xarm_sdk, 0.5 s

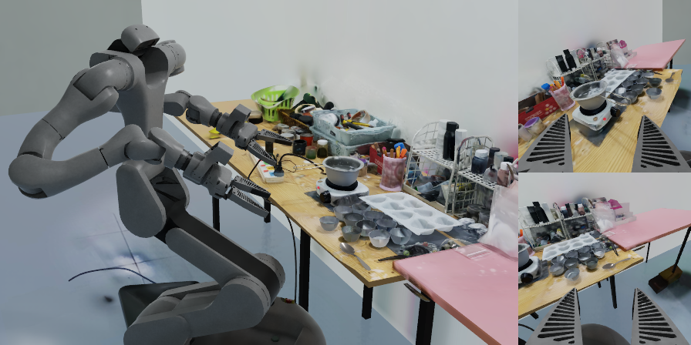R 440 -138 140, 81 29 -50, 27 -96 -11, 93. L 362 253 158, 93 -2 -37, -12 -96 -26, 119. Camera 958 -1606 799, -32 88 -34, 94 34 0
right.set_servo_cartesian([439.7, -138.3, 140.0, -167.3, -59.0, 4.9])
right.set_gripper_position(662)
left.set_servo_cartesian([361.8, 252.7, 158.3, -144.8, -63.4, -39.5])
left.set_gripper_position(844)

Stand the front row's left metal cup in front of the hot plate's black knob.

right.set_servo_cartesian([458.8, -112.5, 134.9, -171.7, -57.3, 14.3])
right.set_gripper_position(635)
left.set_gripper_position(843)
